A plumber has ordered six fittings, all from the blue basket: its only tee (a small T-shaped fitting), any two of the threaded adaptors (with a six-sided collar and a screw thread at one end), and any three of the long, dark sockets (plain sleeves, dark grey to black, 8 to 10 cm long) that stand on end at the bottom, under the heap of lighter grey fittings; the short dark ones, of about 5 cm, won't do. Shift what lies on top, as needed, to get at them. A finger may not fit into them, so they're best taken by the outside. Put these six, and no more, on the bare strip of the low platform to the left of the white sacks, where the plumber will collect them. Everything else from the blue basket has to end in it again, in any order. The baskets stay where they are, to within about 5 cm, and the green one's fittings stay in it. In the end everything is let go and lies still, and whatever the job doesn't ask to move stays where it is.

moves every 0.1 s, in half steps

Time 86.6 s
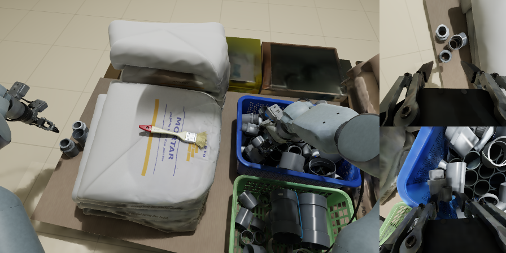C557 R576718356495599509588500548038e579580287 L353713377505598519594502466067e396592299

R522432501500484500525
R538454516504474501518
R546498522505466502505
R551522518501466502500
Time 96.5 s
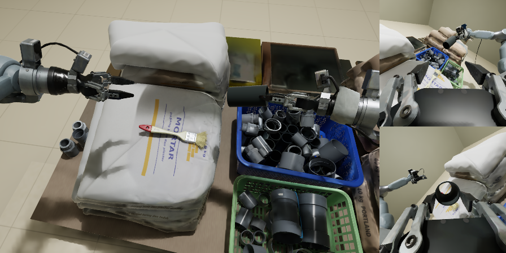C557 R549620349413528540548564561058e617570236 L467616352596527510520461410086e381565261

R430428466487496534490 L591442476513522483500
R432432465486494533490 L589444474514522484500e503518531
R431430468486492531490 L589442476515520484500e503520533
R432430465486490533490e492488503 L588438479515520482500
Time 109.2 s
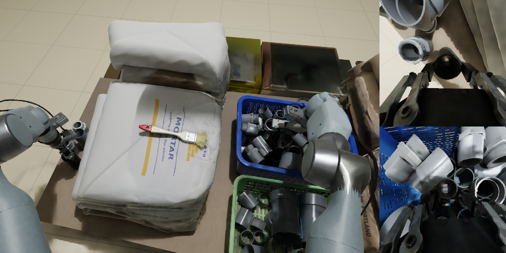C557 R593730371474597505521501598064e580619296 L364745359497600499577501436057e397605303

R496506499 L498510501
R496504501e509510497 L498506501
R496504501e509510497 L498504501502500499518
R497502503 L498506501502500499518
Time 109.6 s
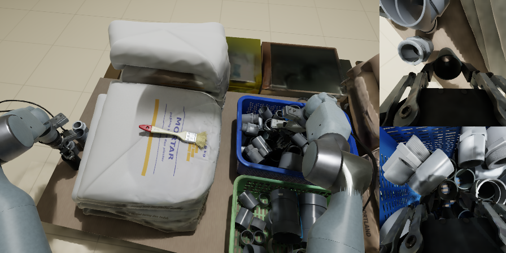C557 R592731371474596505521501598064e580620296 L364746360498600500577502436063e397606303

L497506499500500500515
R504502499 L499502496500500500505
R504502499
hold
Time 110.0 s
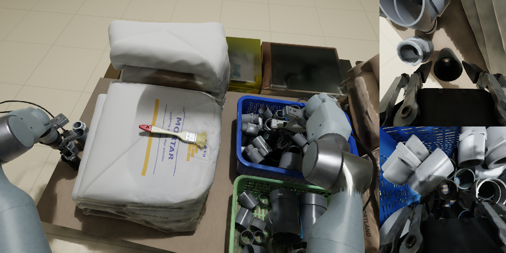C557 R592731371474596505521501598064e581620296 L364747360497600500577502436073e397606303

L499500496
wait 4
R498504501498498501500
R497508503498494501500
R498512505
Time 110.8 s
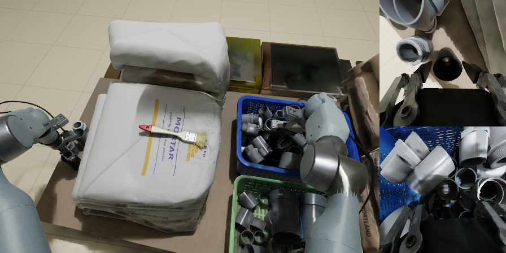C557 R592732371474596503520502598064e581624295 L364747359498600500577502436073e396606303

R495510504
R492510503
R491510503
R492510501
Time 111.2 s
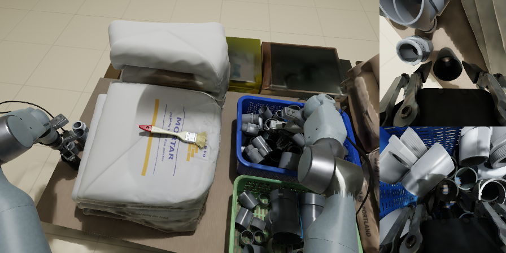C557 R592734372474596504519502598064e580627295 L364747359498600500577502436073e396606303

R493510498
R494510500
R494512500
R495510498500500500460
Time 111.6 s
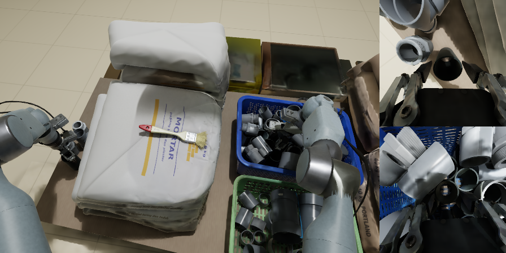C557 R591736372473596504519501598060e580629295 L364747359498600500577502436073e396606303

R495506498499500498460e502496499
R497502499499500498460
R496502499501500502460
R497502499501500502460
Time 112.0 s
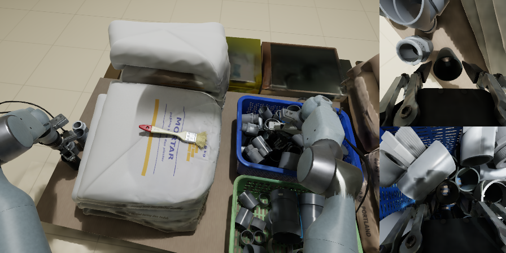C557 R591736372474597504520501598056e581628295 L364747359498600500577502436073e396606303

R497502499
hold
hold
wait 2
R504466499 L500456500
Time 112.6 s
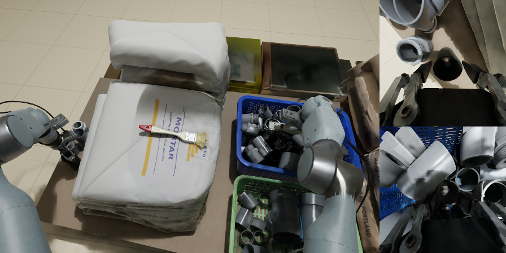C557 R591736372474596504520501598056e581628295 L364747359498600500577502436073e396606303

R510432498 L500410500
R510406505 L501386508505500490513
R506404504 L503388503506502481513
R503408501 L497390499509502478509
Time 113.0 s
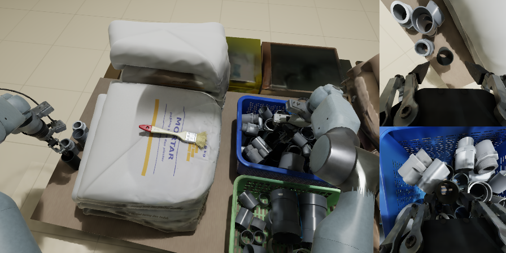C557 R591719372473596504519501598056e582611295 L364724359507600502576496435085e392591296

R504408501 L499390504510504475500
R507406502 L506390504512504474500
R505406502 L506388506514504474500
R503408501 L527392503513506472500
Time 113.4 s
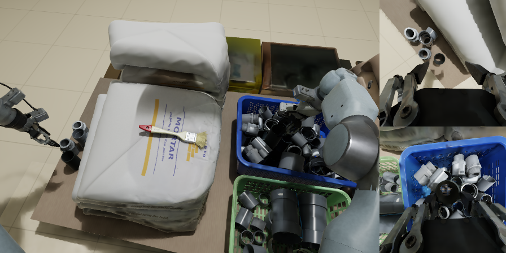C557 R591701371473596504519502598056e582598292 L368702359527596509571486431086e385582285

R500408500501502502490 L539396503514508474500
R496408499500504506490e515454477 L563408498516510473500
R492408501501506508490 L579418495513510472500
R467416497503512520490 L591430488511510473500
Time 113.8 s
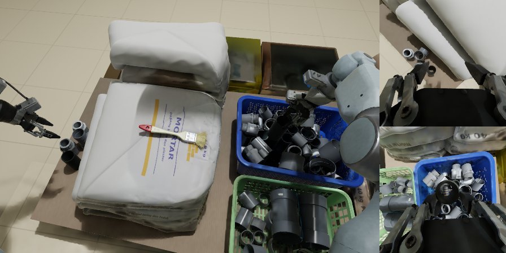C557 R590686370470595503522503598056e584590289 L379685358544589515564481426086e381576276

R450424490503518531490 L594432489514510474500
R456446484502516529490 L585444488511508477500
R462460488502512523490 L571456489508508480500
R462464490499512522490 L565460491508508482500
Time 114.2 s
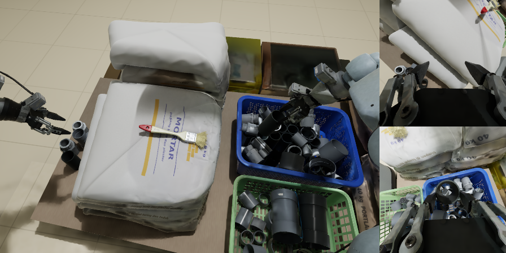C557 R580675368451587510532508594056e590582282 L398672356560578519555477420086e379572268

R478474493501508515490 L541474496505504490500
R478472493501508515490 L543470495505506490500
R469464492500510519490 L556462495508508487500
R465460491502512523490 L566456493509508484500e484502472
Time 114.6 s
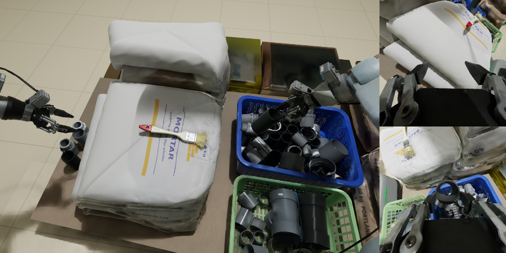C557 R574669366441580514538512592056e594579278 L407666355567572519549476416086e377571264

R478474493501508515490e527492473 L543472495505506490500e486506479
R467462486499508520490e533490467 L557462494507508485500
R446440485501514532490 L584442491512512479500
R441428483500516536490 L600432487515516476500
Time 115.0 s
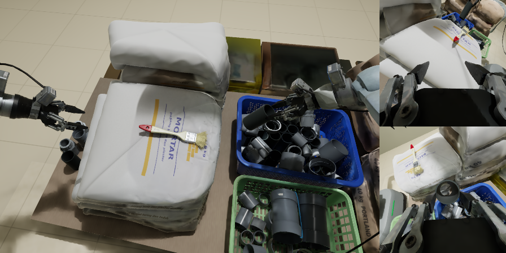C557 R566661364429568519543520588056e600577271 L421656354576562519541477412086e374571260

R442428476498514535490 L602432487515516477500
R442426476497510533490 L599436486513516478500
R442422476497510533490 L599434486513516478500
R442420476497510533490 L599434486515516477500
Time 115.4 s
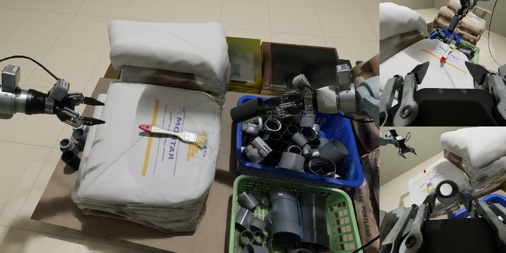C557 R554647359417550525545533583056e606574261 L441643351587547516528481406086e373573257

R446420473497510533490 L599434486515516477500e487520498
R445420471497508533490 L599436486513516478500e489522506
R446420468497506533490 L599436486514518480500
R447418464494504532490 L598436484517518481500
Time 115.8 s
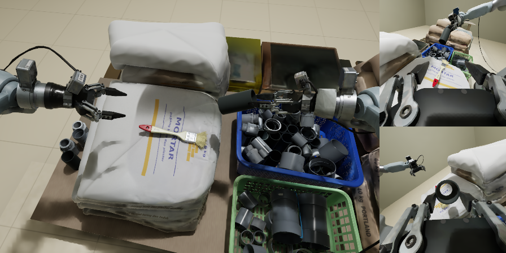C557 R545633355410532529542544580056e611573253 L459630349594533511516487402086e371575258

R450418461494502530490 L597438486515518482500
R451418458496502529490e527506452 L598438484515520482500
R453418457494502530490e526508454 L598440484515520482500
R452416456494500530490 L596440484515518482500
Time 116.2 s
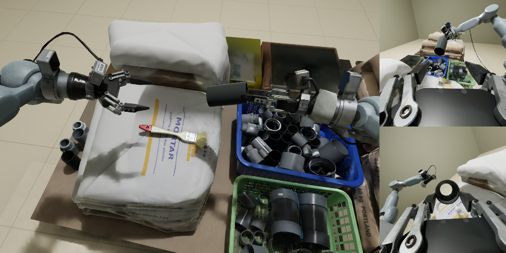C557 R535617347406513531533557576056e616573244 L478616346598519501502498400086e375575265

R451418454496498529490 L596442484515518484500
R453418453494498530490 L596440484515520484500
R455420452493498528490 L597440486515518484500e537502555
R472450470497498516490 L556466495509510490500e518506532
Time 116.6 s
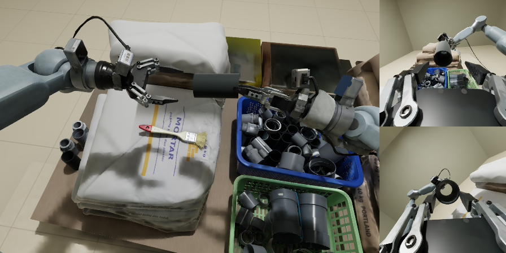C557 R526601338405494530519566573056e620574237 L499603342599507489489510401086e382573275

R489482487 L516490498
R503496501
R503496501
R503494501
R503496501
R503496501
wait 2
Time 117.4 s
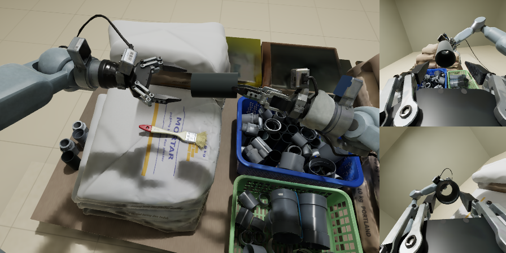C557 R525600337405492530518566573056e620574236 L500602342599506489488511401086e384573277

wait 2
L525498499e511492507
L569498496499498498500e533478520
L581502490497498497500e540474522
L545508484e521486512
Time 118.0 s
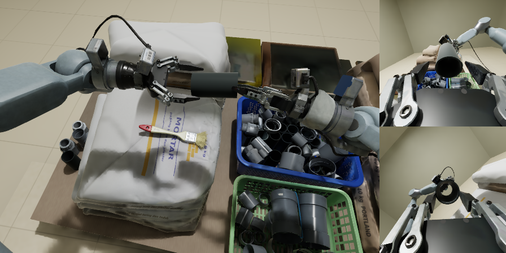C557 R525599337405492530518566573056e620574236 L511601342599504490490510401086e388570279

L510508492
L500504500
hold
hold
L500502500501500502460
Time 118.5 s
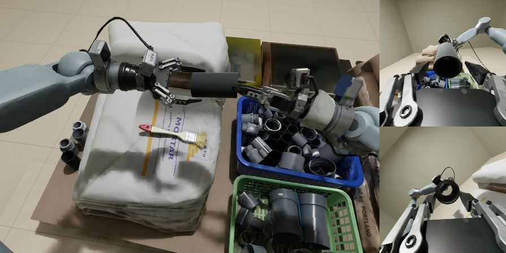C557 R525599337405492530518566573056e620574236 L512602342599504490490510401081e389570280

L500502500501500502460
L500500500500500500460
L500500500500500500460
L500500500500500500460
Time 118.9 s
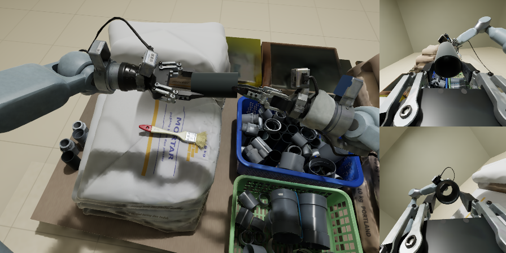C557 R525599337405492530518566573056e620574236 L512602342599504490490510401058e389570280

L500500500500500500460
R500500500500500500538
R500500500500500500538
R500502500500500500533
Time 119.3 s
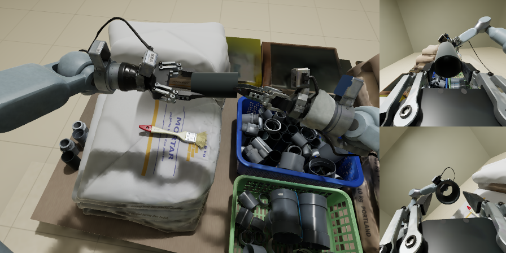C557 R525599337405492530518566573084e620574236 L512602342599504490490510401058e389570280

R500502500500500500515
hold
hold
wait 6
L493508505501500504490e501498497
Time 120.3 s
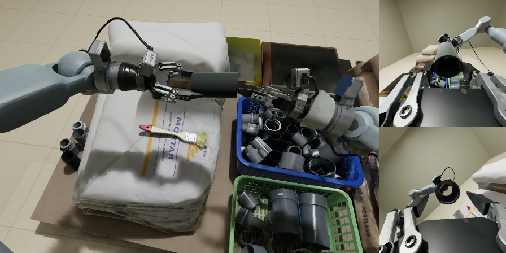C557 R525599337405492530518566573092e620574236 L512603342599505490490510401058e389570279

L472534523503496514490e502492495
L439568548506488528490e502484489
L397596569510482539490e501478480
L353614583509478550490e505474477
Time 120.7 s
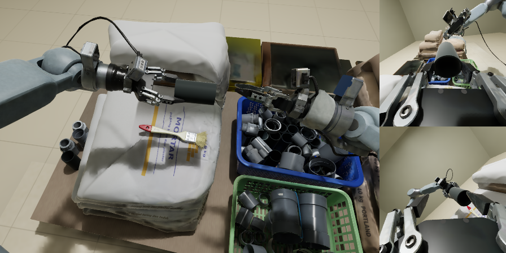C557 R525599337405492530518566573092e620575236 L500617349597523497494513401058e389567277

L306622587506474559490e507470472
L260614582507470566490e507468468
L218598568504466569490e506466464
L184574544500464570490e505468462
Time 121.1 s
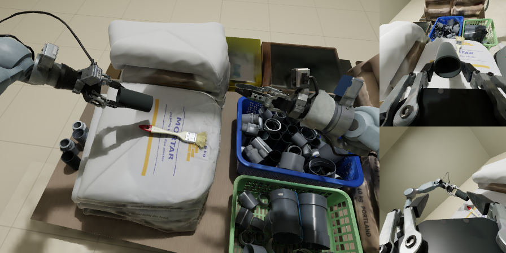C557 R525599337405492530518566573092e620575236 L444646365570570517508516402058e391560270

L165546514496462572490e507468461
L164514483493460568490e507470459
L185484452493462562490e505474460
L221466433492464554490e504478463
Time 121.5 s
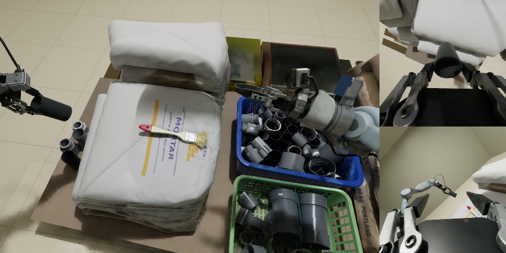C557 R525599337405492530518566573092e620575236 L384651361529593524523518404058e392555263

L271458425490470544490e504482471
L332460435493476532490e503488480
L400470459496484518490e502492487
L460484485500494506490e502496493
